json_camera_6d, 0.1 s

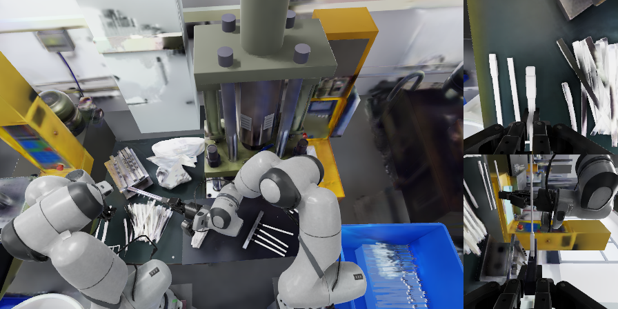R -292 204 1222, -93 -28 23, -4 -55 -84, 16. L -581 303 1309, 2 65 76, 100 -4 0, 8. Camera 1327, -2 -53 -85
{"right": {"position": [-0.292, 0.204, 1.222], "rotation": [-0.362, 0.789, -0.497, -0.039, -0.545, -0.837], "gripper": 0.016}, "left": {"position": [-0.581, 0.303, 1.309], "rotation": [-0.036, -0.763, 0.646, 0.999, -0.043, 0.005], "gripper": 0.008}}

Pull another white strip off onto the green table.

{"right": {"position": [-0.292, 0.204, 1.223], "rotation": [-0.363, 0.788, -0.497, -0.039, -0.546, -0.837], "gripper": 0.000}, "left": {"position": [-0.593, 0.314, 1.347], "rotation": [-0.055, -0.761, 0.647, 0.998, -0.048, 0.028], "gripper": 0.000}}
